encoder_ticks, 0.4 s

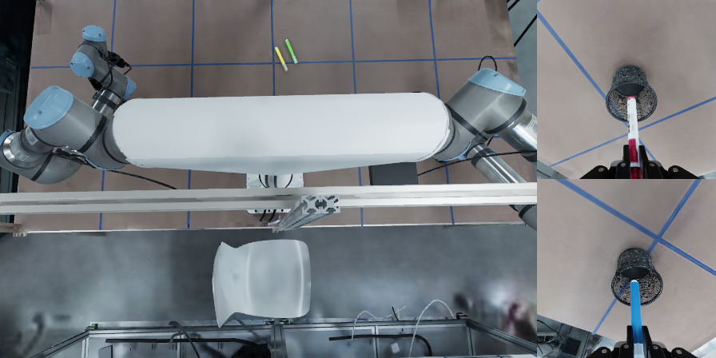R joints 56 -136 123 -82 128 -6, 106 -788 180, -42 -23 -88, 48 -88 0, 14. L joints -69 -88 -108 -60 -126 24, 365 718 188, -41 25 -88, -51 -86 0, 14. Camera -269 26 1637, 18 0 -98, -3 -100 -1
2684,497,3446,1116,3503,1978,14,1266,1049,815,1369,609,2320,14

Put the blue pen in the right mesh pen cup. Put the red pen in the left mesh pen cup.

2629,526,3394,1175,3505,2044,0,1297,1040,860,1319,604,2288,0
